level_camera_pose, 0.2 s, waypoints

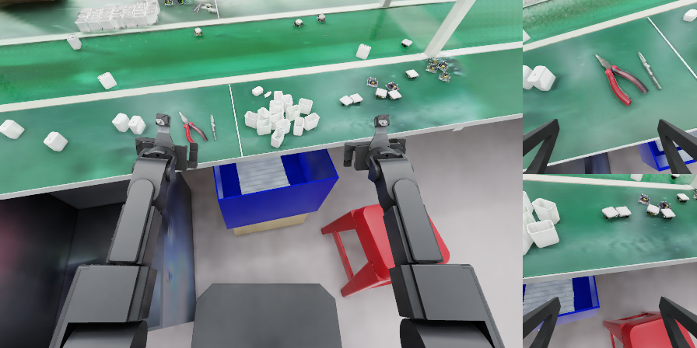R 295 523 390, 9 55 83, 99 -15 -1, 99. L -239 520 389, -8 55 83, 99 16 -1, 99. Base. Camera 621, 0 87 49, 100 0 0
R574631348509555583599485499099 L440630347492555583599516499099 B500500500

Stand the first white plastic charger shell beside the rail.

B509498505
